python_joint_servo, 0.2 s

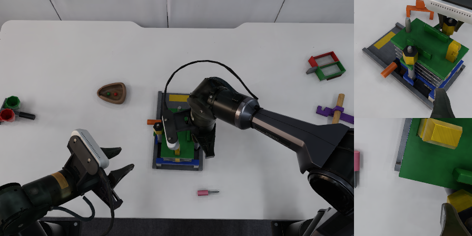R joints 47 105 -74 -6 62 -51, 249 -60 148, 2 -1 -100, 98 19 2, 25. L joints -50 41 -23 -3 22 3, 152 118 254, 50 -64 -59, -78 -63 2, 40. Camera -1 1 858, 38 0 -92, -1 -100 0
right.servo_j([0.823, 1.832, -1.288, -0.096, 1.080, -0.896])
right.gripper.move(0.025)
left.servo_j([-0.880, 0.714, -0.393, -0.059, 0.379, 0.058])
left.gripper.move(0.040)

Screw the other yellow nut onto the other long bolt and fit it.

right.servo_j([0.829, 1.826, -1.279, -0.066, 1.089, -0.904])
right.gripper.move(0.000)
